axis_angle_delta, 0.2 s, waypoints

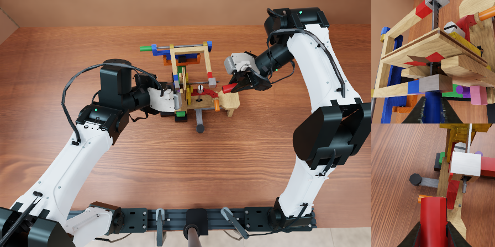R 366 -111 194, -19 61 -77, 97 23 -5, 21. L 364 74 205, 54 -65 -54, -73 -5 -68, 14. Camera 62 30 787, 31 0 -95, -1 -100 0

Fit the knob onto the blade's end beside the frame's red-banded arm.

right position: -0.1 0.9 0.9; rotation: 0.98 -0.10 0.19 2.9; gripper: 0.9
left position: 0.1 0.0 0.0; rotation: 0.07 -0.18 -0.98 0.3; gripper: 0.1
